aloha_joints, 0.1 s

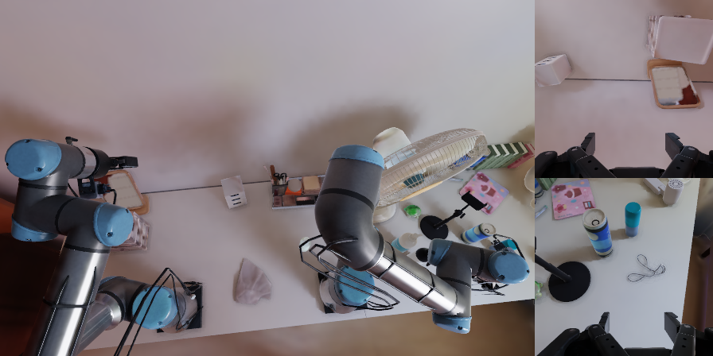R joints -27 -108 141 -138 -75 -223, 17 -721 153, 12 -35 -93, -95 -31 0, 71. L joints 72 -126 112 -104 -81 -17, 377 366 437, 49 0 -87, -2 100 -1, 88. Camera -83 -45 1099, 49 -3 -87, -10 -99 -2
[1.264, -2.202, 1.950, -1.812, -1.422, -0.288, 1.00, -0.469, -1.884, 2.456, -2.411, -1.305, -3.889, 0.81]

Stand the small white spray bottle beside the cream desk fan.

[1.264, -2.202, 1.950, -1.812, -1.422, -0.288, 1.00, -0.738, -1.751, 2.462, -2.280, -1.080, -4.546, 0.82]
